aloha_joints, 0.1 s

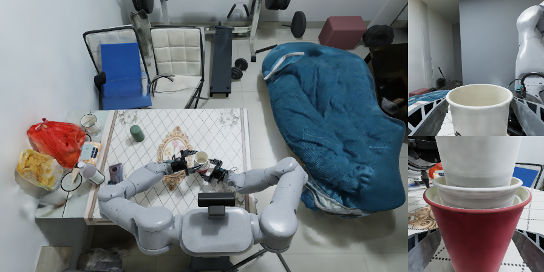R joints -24 -61 -47 -84 67 -44 -16, 387 47 54, 49 84 -22, 86 -51 0, 76. L joints 48 -38 -2 -77 -70 -46 -45, 388 53 163, 26 -96 10, -97 -26 -2, 70. Camera -103 35 1315, 48 0 -88, -1 -100 -1
[0.837, -0.666, -0.032, -1.345, -1.219, -0.801, -0.777, 0.85, -0.420, -1.066, -0.821, -1.469, 1.175, -0.775, -0.280, 0.92]

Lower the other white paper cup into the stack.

[0.886, -0.700, -0.077, -1.290, -1.211, -0.806, -0.805, 0.77, -0.420, -1.066, -0.821, -1.469, 1.175, -0.775, -0.280, 0.84]
